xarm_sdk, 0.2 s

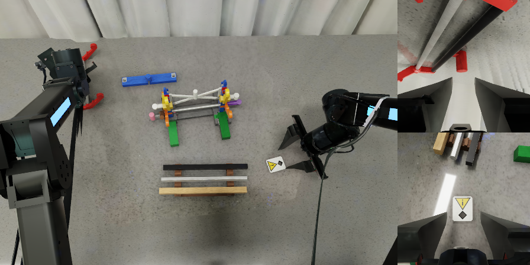R 342 -216 48, -9 51 -86, 98 18 0, 51. L 635 384 49, 57 46 -68, -62 78 1, 27. Camera 148 36 761, 37 -4 -93, -9 -100 0
right.set_servo_cartesian([342.1, -215.5, 47.8, 179.9, -31.2, 100.2])
right.set_gripper_position(510)
left.set_servo_cartesian([634.6, 383.9, 49.2, 178.9, 47.3, -142.3])
left.set_gripper_position(275)

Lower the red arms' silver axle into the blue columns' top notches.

right.set_servo_cartesian([342.3, -215.6, 47.8, 179.9, -31.2, 100.2])
right.set_gripper_position(518)
left.set_servo_cartesian([638.1, 383.7, 51.5, 179.9, 48.2, -141.6])
left.set_gripper_position(281)
